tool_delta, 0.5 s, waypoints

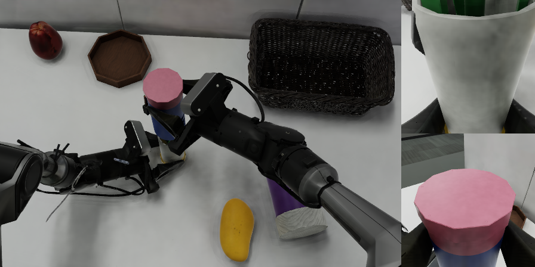R -55 693 375, -79 27 55, 57 0 82, 58. L -57 926 376, 85 39 35, 37 1 -93, 48. Camera 951, 0 91 41, 100 0 0

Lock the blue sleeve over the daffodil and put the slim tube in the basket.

R482500505500501501489 L501500500500501500489
